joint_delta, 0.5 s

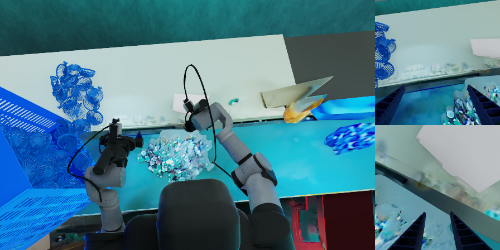R joints -55 -16 28 -62 -38 74 -84, 503 -60 54, 29 24 -93, 45 -89 -9, 41. L joints -9 10 8 -137 15 84 93, 440 225 226, 80 -12 -59, -16 -99 -2, 103. Camera 78 -14 1220, 35 -2 -94, -9 -100 -1

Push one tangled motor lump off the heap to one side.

R491496539532476462504499
